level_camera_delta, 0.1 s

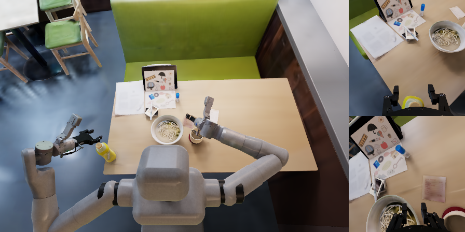R 90 1042 537, -27 72 65, 87 46 -15, 27. L -406 929 375, 45 68 58, 82 -5 -57, 56. Camera 1238, 0 89 46, 100 0 0

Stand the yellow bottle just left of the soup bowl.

R500500500500500500501 L478527457488500514501
